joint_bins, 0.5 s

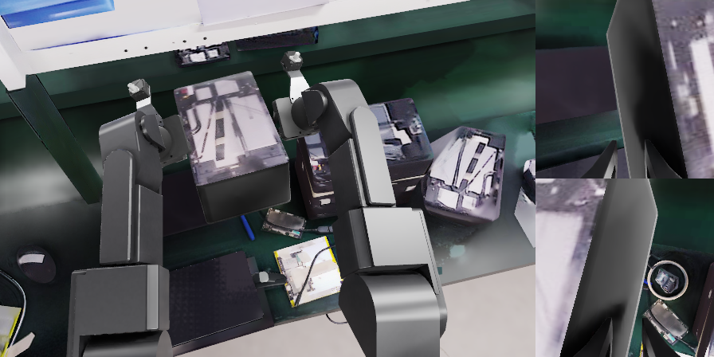R joints -61 -4 -15 -37 -7 17 74, 809 -116 303, 41 40 -82, 26 -91 -32, 19. L joints 59 7 -2 43 16 10 -75, 795 69 303, 40 -31 -86, -2 -94 34, 18. Torso joints 19. Base. Camera 314 4 992, 49 -10 -87, -20 -98 0

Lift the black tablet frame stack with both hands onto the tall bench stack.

128 128 128 128 128 128 128 62 128 128 128 128 128 128 128 62 128 136 124 118
